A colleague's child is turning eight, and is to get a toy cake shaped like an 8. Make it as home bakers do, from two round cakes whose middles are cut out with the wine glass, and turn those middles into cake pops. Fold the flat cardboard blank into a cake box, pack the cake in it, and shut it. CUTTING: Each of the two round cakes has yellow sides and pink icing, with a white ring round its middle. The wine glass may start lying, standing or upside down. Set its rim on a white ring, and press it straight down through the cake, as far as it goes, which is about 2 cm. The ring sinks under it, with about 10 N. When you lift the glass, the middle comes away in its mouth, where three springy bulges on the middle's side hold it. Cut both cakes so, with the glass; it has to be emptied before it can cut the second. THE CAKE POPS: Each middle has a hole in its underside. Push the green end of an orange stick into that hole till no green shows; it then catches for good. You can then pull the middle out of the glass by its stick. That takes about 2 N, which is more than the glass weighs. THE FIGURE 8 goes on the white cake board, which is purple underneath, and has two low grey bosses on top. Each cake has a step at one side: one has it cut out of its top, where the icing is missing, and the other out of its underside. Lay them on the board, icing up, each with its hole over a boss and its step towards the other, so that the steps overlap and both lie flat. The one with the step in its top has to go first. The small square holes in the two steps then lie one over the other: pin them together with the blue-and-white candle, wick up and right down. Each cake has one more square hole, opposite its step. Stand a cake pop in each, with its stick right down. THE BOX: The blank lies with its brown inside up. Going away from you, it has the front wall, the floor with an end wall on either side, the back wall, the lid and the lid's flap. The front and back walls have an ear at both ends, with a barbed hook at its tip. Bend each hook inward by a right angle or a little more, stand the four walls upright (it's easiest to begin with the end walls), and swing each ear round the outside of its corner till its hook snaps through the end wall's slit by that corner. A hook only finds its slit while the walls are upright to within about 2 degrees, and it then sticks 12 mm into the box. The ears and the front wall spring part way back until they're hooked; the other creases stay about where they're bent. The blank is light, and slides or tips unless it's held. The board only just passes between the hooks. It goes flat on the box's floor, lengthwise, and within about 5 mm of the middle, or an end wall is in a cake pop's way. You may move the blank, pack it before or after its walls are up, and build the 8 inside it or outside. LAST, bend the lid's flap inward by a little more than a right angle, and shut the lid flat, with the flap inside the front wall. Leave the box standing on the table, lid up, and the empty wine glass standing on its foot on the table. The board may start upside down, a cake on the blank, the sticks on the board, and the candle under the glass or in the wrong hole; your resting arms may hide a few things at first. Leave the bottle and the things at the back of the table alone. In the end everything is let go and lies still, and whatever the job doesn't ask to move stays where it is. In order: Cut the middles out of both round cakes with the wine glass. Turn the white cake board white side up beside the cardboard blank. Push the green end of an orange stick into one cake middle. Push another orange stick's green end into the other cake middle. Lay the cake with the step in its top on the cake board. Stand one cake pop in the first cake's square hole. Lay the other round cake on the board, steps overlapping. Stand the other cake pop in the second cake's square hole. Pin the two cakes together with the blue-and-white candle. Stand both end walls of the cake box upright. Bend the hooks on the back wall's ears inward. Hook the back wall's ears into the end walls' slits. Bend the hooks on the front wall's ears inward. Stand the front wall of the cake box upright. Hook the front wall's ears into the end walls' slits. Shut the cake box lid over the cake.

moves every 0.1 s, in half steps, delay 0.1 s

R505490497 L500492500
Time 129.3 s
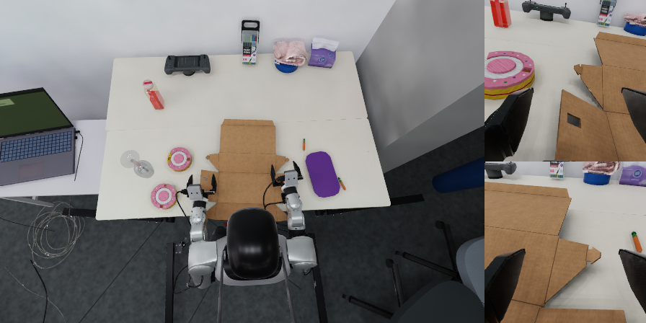C572 R542739327484519597599500516082e551730237 L463737315504518598599484499082e467728225

R508480494 L500482500
R529468480499500506460 L500468500
R550462469495502511460 L498460500
R546468472497502512460 L500468500
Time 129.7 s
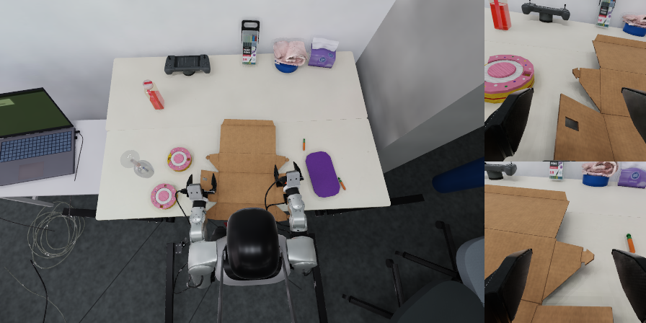C572 R545736325484520597599501516059e553729235 L463734315504518598599484499082e466728225

R541478475495504521473 L488472499498496516500
R541488473490504533485 L476472498495494532500
R549492466487506540494 L461472499494492544462
R549494464486506544500 L453480497493490546462
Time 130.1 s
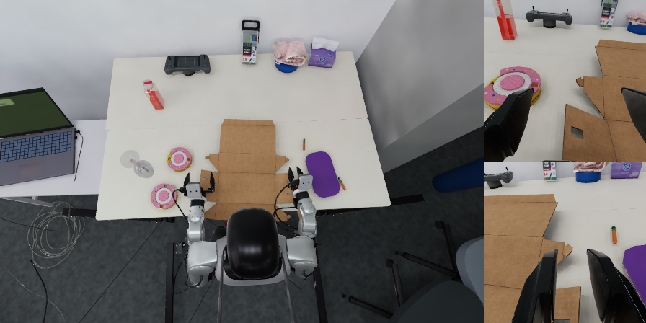C572 R553733320483522596598515514023e555728232 L461729315501520598600495500075e463728226

R551496465486506544500 L446486495493488546476
R551496465484506543500 L441486497493488546495
R552496463484506543500 L441484497495490548500
R552500463484506543500 L439484496495488548500
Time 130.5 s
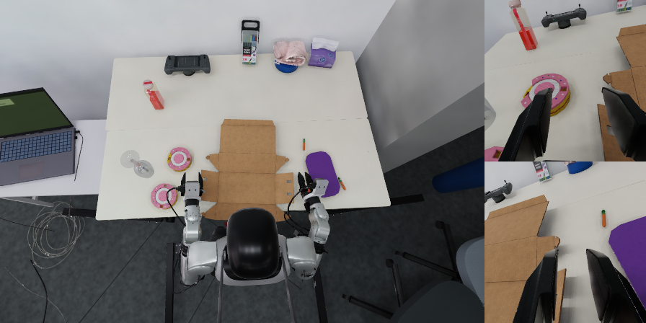C572 R561732315481526595592539508022e557727231 L453727314491523597598521504045e457726227

R552500463486506544500 L439484496495488548500
R552502463486508544500 L439486496495488546500
R552502463485508546500 L439486496495488548500
R551502465485508546500 L437488496493488548500
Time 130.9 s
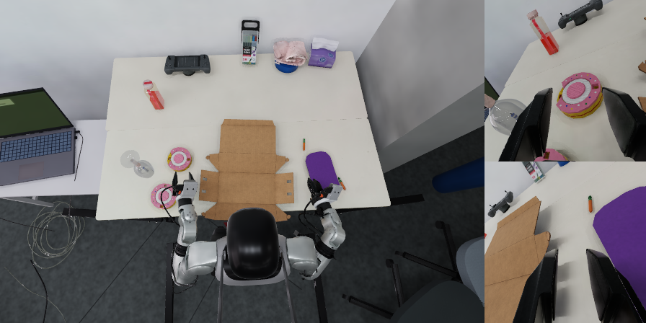C572 R570733308477530592577563498022e561725230 L443724314480522595586550507045e449723228

R553504465488508544500 L437484496495488548500
R551504465488508544500 L436486493493486548500
R554506463488508544500 L436486493495486548500
R554506461487508546500e545464484 L437484496494488550500
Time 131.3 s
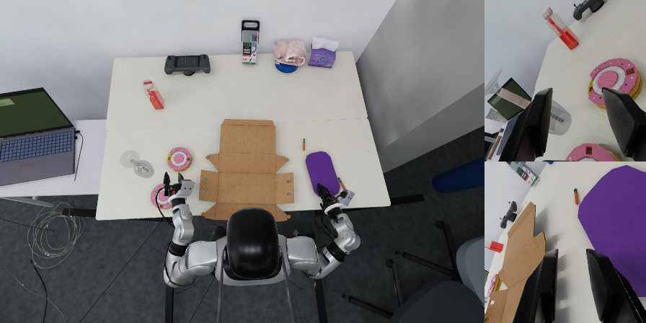C572 R577734303473532591562578490022e566723230 L435722313471519594572569508045e445720227

R554506461487510546500e548458480 L437484496494488550500
R551504465490510545500 L437480496496488551500
R550502469491510545500 L437480496496488551500
R551502467490508545500 L437478496496488551500
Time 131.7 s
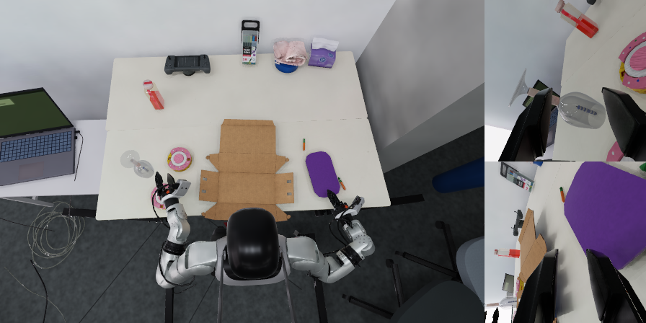C572 R586737297469534589540589480022e574716229 L426721312462514591551586508045e440716227

R553504465487510546500 L437476496496488551500
R554510461485510546500e553432521 L437476496496488551500
R537528476489510530500e536454523 L437476496496488551500
R523546489494508515500 L439478496497488549500
